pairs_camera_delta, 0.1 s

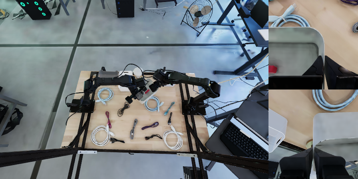R 174 -42 979, -35 12 93, -75 55 -36, 1. L 38 78 919, 36 64 68, -76 63 -18, 2. Camera 1027, -1 -43 -90

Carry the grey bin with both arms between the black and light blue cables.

R: position x=-23 y=+4 z=-3 rotation rx=+0.1 ry=-4.3 rz=-8.9 grip=-1 | L: position x=+2 y=+24 z=-11 rotation rx=-0.9 ry=-4.3 rz=-9.0 grip=-2
